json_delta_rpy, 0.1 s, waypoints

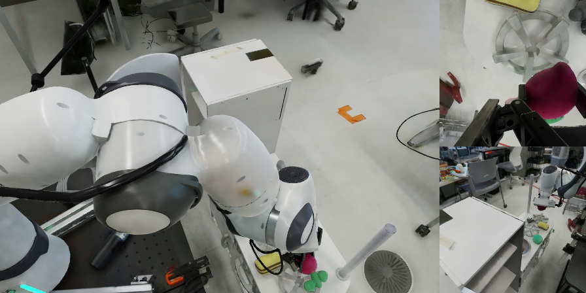R 637 -164 139, 14 -31 -94, 92 40 0, 53. Camera 312 -354 1029, 21 58 -78, 94 -34 0

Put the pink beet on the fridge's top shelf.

{"arm": {"position": {"x": -8.3, "y": 3.6, "z": 7.4}, "rotation": {"roll": 0.3, "pitch": 0.8, "yaw": 0.4}, "grip": 0.14}}
